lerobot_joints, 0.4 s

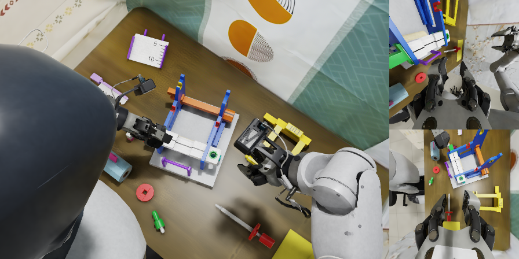R joints -40 -27 53 -107 9 -47 78, 361 -178 273, -5 68 -73, 99 -8 -14, 39. L joints 19 -28 10 -123 -49 7 -6, 320 25 199, 26 -83 -50, 2 -51 86, 27. Camera 113 -203 1105, 28 19 -94, 55 -83 0
{"right_j1.pos": -39.7, "right_j2.pos": -27.1, "right_j3.pos": 52.8, "right_j4.pos": -106.9, "right_j5.pos": 9.2, "right_j6.pos": -47.0, "right_j7.pos": 78.3, "right_grip.pos": 32, "left_j1.pos": 18.7, "left_j2.pos": -28.5, "left_j3.pos": 9.7, "left_j4.pos": -122.6, "left_j5.pos": -48.5, "left_j6.pos": 6.6, "left_j7.pos": -5.7, "left_grip.pos": 23}

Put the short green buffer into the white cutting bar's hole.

{"right_j1.pos": -36.1, "right_j2.pos": -25.0, "right_j3.pos": 47.9, "right_j4.pos": -107.0, "right_j5.pos": 8.6, "right_j6.pos": -47.2, "right_j7.pos": 74.7, "right_grip.pos": 32, "left_j1.pos": 22.0, "left_j2.pos": -31.7, "left_j3.pos": 7.6, "left_j4.pos": -124.3, "left_j5.pos": -64.0, "left_j6.pos": 15.0, "left_j7.pos": 6.4, "left_grip.pos": 23}
